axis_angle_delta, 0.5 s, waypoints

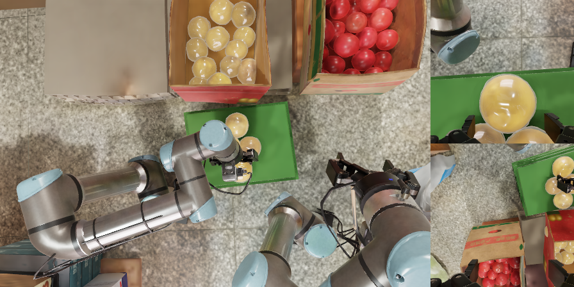R 261 -226 514, 46 -1 -89, 0 100 -1, 88. L 219 29 93, -19 -19 -96, -25 96 -14, 87. Camera 212 4 1205, 5 10 -99, 16 -98 -9

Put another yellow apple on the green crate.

right gripper: 8.8
left position: 13.0 -0.8 12.7; rotation: -0.20 -0.46 0.87 21.7; gripper: 8.8
